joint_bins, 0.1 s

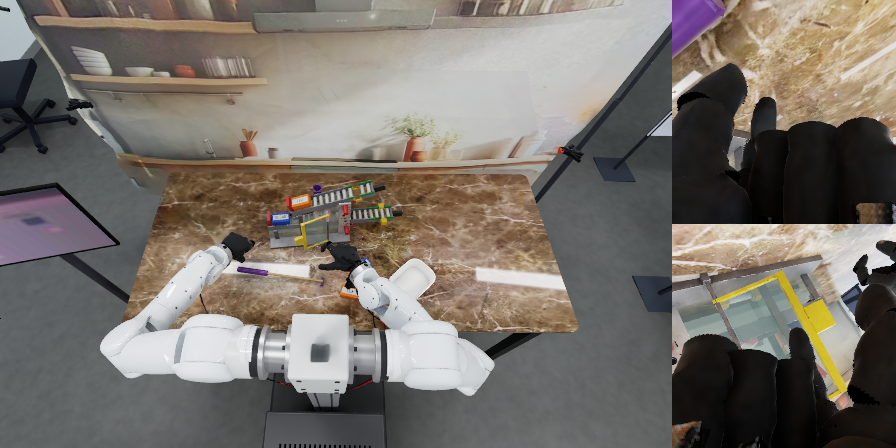R joints -87 -55 44 -108 -35 11 -6, 387 19 135, 2 94 -34, -100 4 4, 46, tips -4 -111 212, 8 -174 198, -24 -127 100, -12 -128 91, 9 -120 81. L joints 85 -30 -58 -91 54 -6 -5, 443 322 41, -1 -18 -98, 100 -8 1, 19, tips -19 130 201, -11 150 191, -28 125 101, -16 123 93, 2 118 87. Camera -164 -33 1264, 53 1 -85, 3 -100 0

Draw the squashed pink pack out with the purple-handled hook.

128 128 128 128 128 128 128 131 128 128 128 128 128 128 128 128 128 128 128 128 128 128 128 133 133 126 124 126 130 129 112 124 124 129 126 133 130 128 128 128 128 128 128 128 128 128
